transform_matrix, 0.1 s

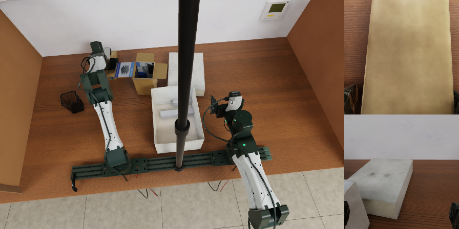R 240 -217 188, 99 12 -8, 12 -99 -5, 93. L 636 360 14, 58 1 -81, 1 -100 0, 84. Camera -190 34 890, 46 -3 -89, -9 -100 -2
right matrix: 0.086 0.115 0.990 0.240 -0.044 -0.992 0.119 -0.217 0.995 -0.054 -0.080 0.188; gripper: 0.093
left matrix: 0.814 0.012 0.580 0.636 0.008 -1.000 0.008 0.360 0.580 -0.002 -0.814 0.014; gripper: 0.084

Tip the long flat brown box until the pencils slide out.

left matrix: 0.800 0.003 0.600 0.643 0.002 -1.000 0.002 0.357 0.600 0.000 -0.800 0.023
